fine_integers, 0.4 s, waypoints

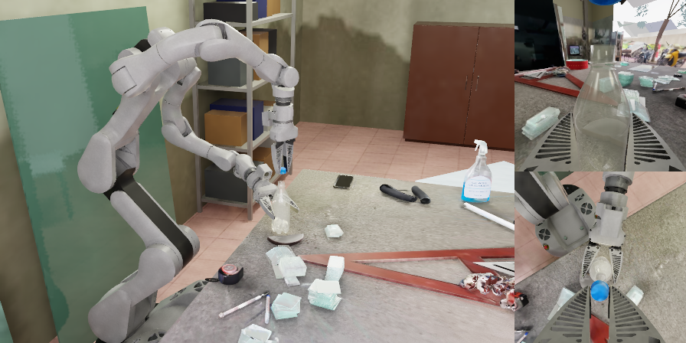R 432 93 255, 1 -1 -100, 50 86 0, 31. L 448 81 88, 74 -62 -26, -65 -76 0, 94. Camera 970 -1670 916, -32 88 -34, 94 34 0
43194,9279,25495,8172,30220,-75,3134,44836,8070,8802,20732,-7581,15901,9394

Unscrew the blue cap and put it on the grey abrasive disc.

42746,9560,25823,8180,30343,1,2617,44804,8032,8802,20767,-7556,15907,8697
